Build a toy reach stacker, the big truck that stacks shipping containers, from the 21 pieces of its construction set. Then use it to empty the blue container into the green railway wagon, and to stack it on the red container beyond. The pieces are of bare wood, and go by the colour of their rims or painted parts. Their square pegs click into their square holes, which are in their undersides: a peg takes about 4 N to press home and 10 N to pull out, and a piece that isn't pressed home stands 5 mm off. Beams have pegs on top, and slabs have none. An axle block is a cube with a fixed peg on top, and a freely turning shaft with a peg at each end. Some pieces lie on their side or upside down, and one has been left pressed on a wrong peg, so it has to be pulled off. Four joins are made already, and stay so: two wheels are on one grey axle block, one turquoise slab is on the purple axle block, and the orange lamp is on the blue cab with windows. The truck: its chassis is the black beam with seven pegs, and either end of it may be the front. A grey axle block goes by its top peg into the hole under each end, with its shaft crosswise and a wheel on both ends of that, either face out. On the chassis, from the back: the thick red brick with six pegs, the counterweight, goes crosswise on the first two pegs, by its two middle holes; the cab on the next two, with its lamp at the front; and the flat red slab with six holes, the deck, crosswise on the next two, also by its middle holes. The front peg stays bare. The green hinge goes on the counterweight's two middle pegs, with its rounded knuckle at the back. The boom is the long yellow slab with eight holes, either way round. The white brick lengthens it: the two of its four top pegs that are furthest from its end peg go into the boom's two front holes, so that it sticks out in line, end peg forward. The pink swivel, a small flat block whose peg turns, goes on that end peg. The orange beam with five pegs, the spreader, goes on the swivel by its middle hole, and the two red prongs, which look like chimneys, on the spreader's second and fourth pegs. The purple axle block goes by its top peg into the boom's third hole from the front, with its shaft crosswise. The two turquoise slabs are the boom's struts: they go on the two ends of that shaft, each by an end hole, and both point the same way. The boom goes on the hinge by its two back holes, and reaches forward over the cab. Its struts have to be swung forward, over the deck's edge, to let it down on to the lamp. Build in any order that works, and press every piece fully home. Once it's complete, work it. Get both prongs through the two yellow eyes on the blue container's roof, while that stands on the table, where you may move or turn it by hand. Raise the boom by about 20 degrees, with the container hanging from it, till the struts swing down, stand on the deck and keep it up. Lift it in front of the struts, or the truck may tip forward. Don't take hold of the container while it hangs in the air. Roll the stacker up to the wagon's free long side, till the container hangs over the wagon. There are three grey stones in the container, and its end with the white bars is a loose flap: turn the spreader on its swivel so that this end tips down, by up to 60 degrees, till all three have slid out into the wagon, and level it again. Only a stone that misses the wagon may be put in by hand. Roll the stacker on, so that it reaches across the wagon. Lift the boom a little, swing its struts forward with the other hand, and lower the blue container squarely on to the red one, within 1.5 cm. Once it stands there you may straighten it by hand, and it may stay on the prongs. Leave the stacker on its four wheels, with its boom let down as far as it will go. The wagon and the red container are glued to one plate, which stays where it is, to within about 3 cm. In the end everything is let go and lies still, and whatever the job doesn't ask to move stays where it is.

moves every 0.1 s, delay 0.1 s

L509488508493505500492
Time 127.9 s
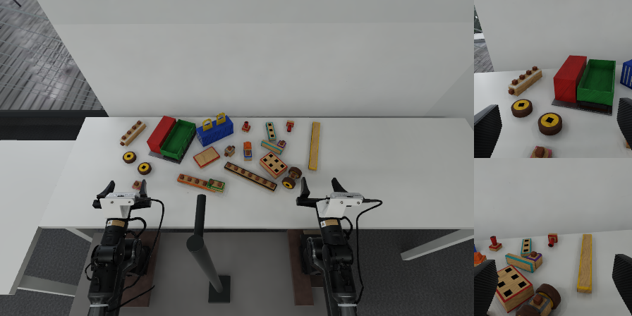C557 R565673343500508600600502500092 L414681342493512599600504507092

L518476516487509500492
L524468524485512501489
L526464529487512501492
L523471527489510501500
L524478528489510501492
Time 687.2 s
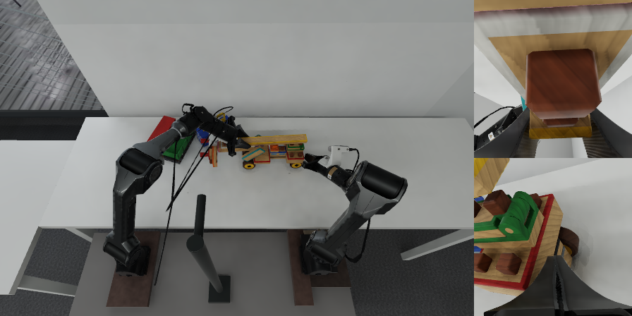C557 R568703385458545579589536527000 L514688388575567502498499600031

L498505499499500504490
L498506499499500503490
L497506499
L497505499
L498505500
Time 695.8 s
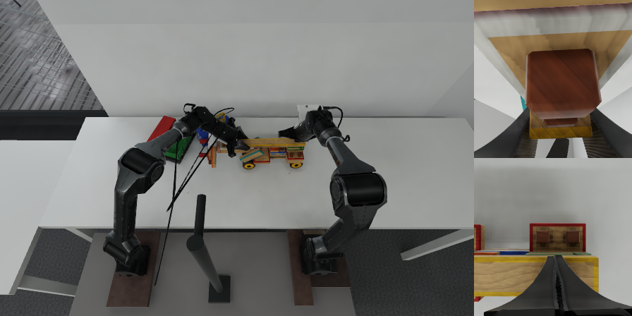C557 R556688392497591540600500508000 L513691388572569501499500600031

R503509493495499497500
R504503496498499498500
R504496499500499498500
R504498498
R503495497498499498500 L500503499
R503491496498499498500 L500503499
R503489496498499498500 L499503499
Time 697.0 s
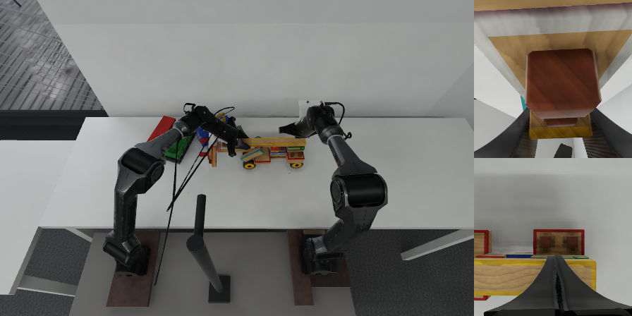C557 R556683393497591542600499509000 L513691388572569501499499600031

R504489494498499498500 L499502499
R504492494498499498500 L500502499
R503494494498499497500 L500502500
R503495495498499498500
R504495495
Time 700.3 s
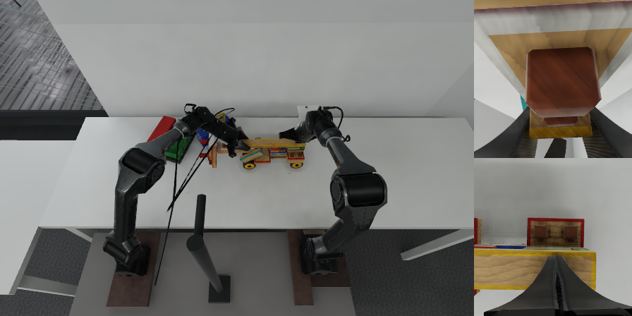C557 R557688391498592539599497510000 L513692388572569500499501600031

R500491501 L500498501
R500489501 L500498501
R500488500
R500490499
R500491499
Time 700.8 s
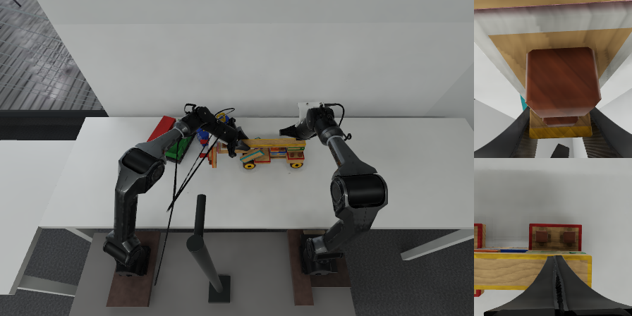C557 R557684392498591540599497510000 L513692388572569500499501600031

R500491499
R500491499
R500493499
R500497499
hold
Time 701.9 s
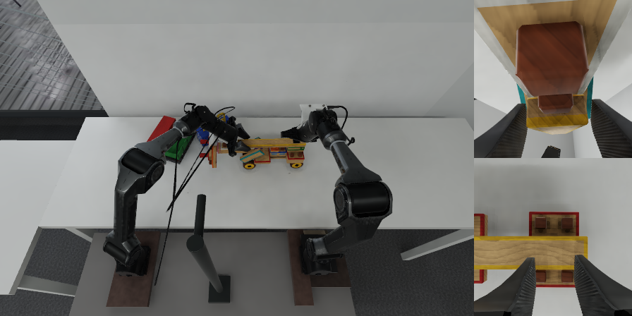C557 R558685385499591542600498507045 L514690388573569501499499600051

R499525472506503500527 L499507499
R498525474506503501511 L499506499
R498517485504502501500 L499506499
R498510495 L494500498
R498505501 L488495498
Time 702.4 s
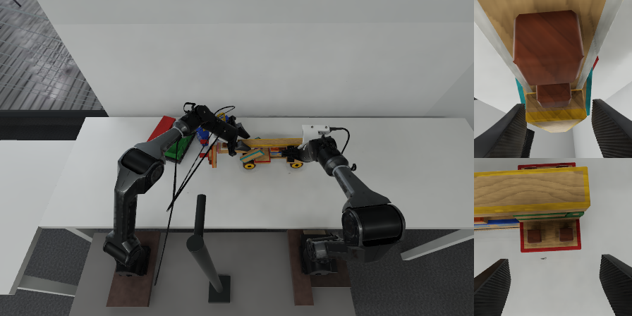C557 R559691375501588547600498502072 L514690388572569501499499600051

R497505502 L489495497
R498505502 L488492497
R498505502 L489491496
R498505501 L490491495
R499505501 L492492494
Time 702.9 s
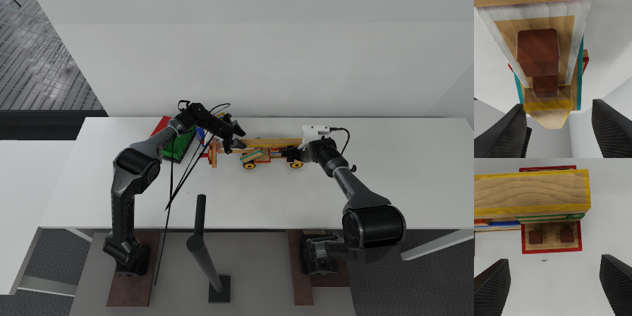C557 R558691376500587549600498503072 L509687389572569503498498600051

R499504500 L492493494
R500503500 L492494495
L492494495
L493495496
L495497495
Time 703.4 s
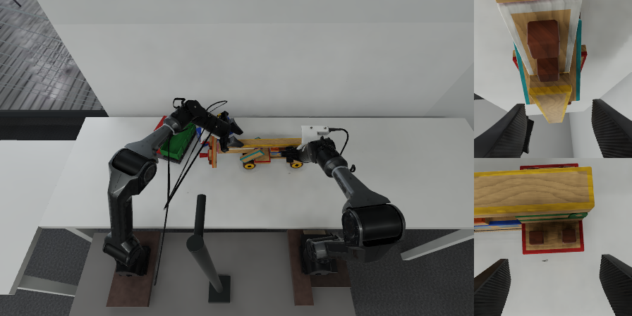C557 R558692376500588548600498503072 L506684389572569502498498600051

L497499496
L499500496
L499500496
L499500496
L499500496
L500500497
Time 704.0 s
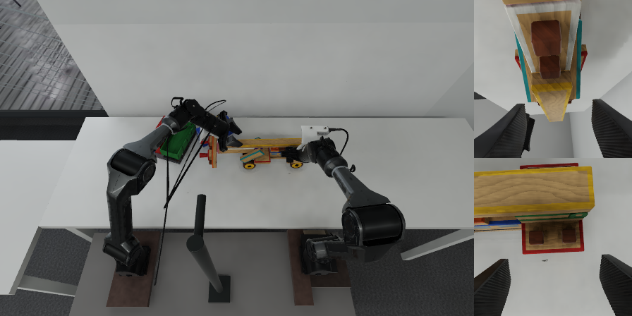C557 R558692376500588548600498503072 L506683388572569502499499600051

L500500498
hold
hold
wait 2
R499510507
R499519512
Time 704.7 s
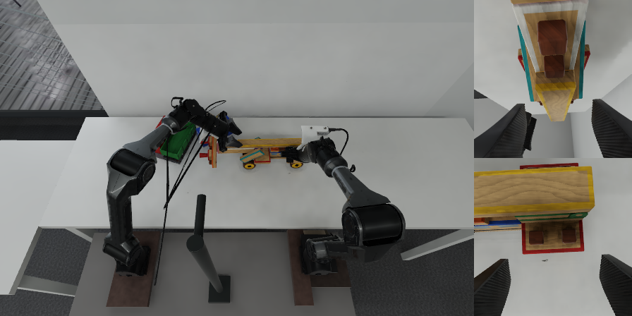C557 R558693376500588548600498503072 L506683388572569501499500600051

R499522514
R500515511
R500511509
R500509509
R500509508
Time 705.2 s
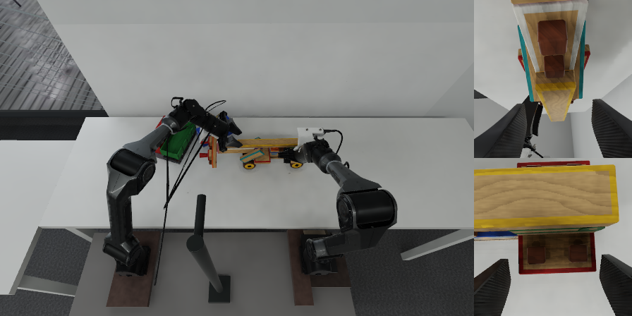C557 R557701380500588547600498504072 L506683388572569501499500600051

R501508507
R501506506
R501505505
R501504505
R502504505
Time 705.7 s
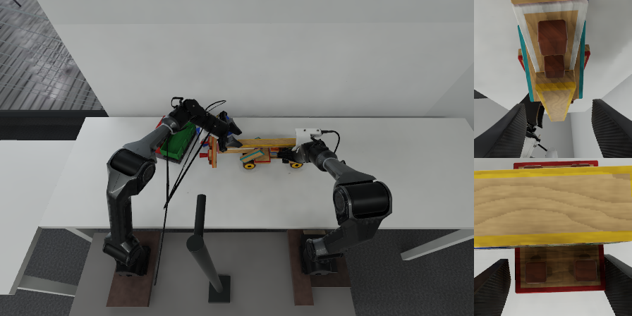C557 R557705383500588547600497504072 L506683388572569501499500600051

R502503504
R502500502
R502498501
R502498501501501500460
R502497501501501500460
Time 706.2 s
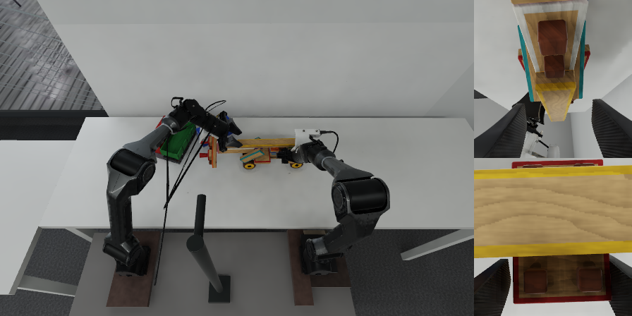C557 R557706383500588547600497504063 L506683388572569501499500600051

R502497500501501501460
R501498500501501501460
R501498501501500500460
R501498500
R501498500
R501498500
R501498501
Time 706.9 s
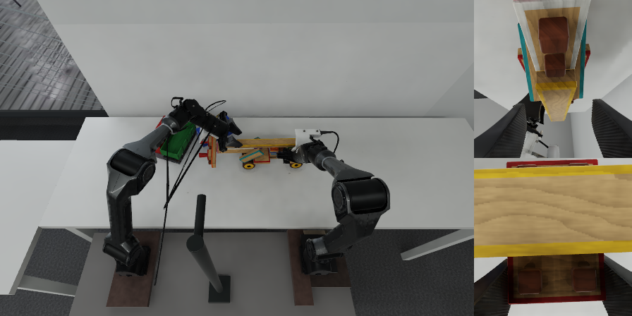C557 R557706383500588547600497504063 L506683388572569501499500600051

hold
hold
hold
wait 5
L493500497506505503500
L487499494511509506500
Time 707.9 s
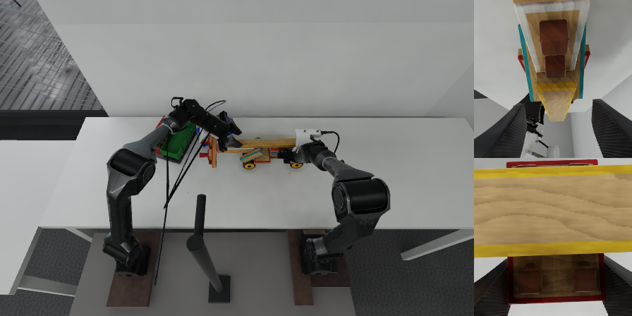C557 R558706383500588547600497504063 L505683388572570501499499600051

L482498492516513508500
L480497492518514509500
L479498492519515509500
L479500492519515510500
L479500493519515510500
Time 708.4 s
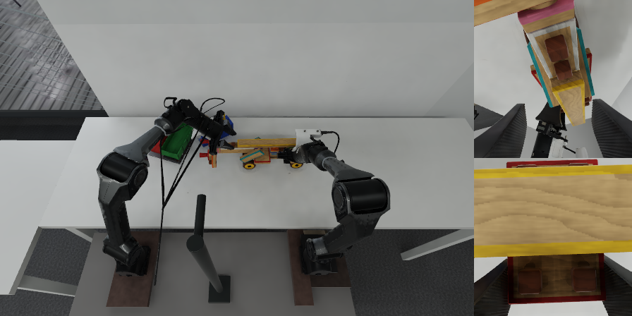C557 R558706383500588547600497504063 L498681383565576504520478596051

L479501494519515510500
L479501496519514510500
L479502497520514510500
L479503499520514510500
L479503500520514510500
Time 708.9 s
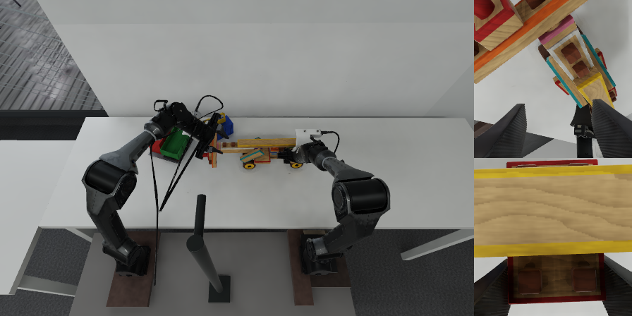C557 R558706383500588547600497504063 L489680377557582509543461582051

L479504501520514511500
L479505501520514511500
L479507501520515511500
L479508502520515512500
L479509503520515512505
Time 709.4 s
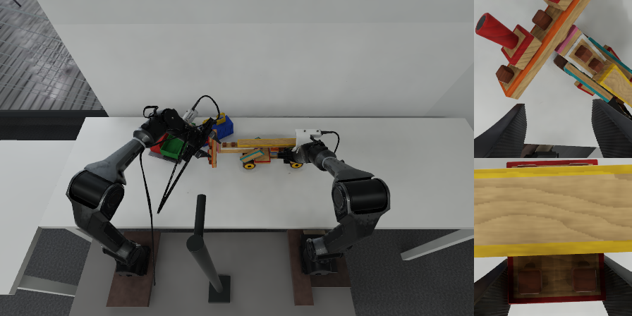C557 R558706383500588547600497504063 L481680372550585516563451560051

L478509503520515512505
L478510503519516513508
L479511503519516514506
L479513504519516514508
L479514504518516514506
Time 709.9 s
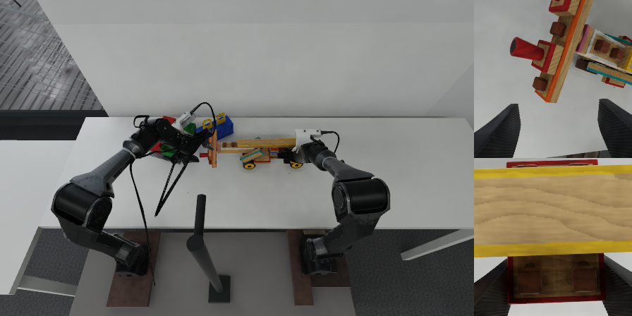C557 R558706383500588547600497504063 L473682368543587524580451534064

L479515504518517515508
L479515504518517516506
L479516504518517516508
L479516504517517516506
L480516504517517516505
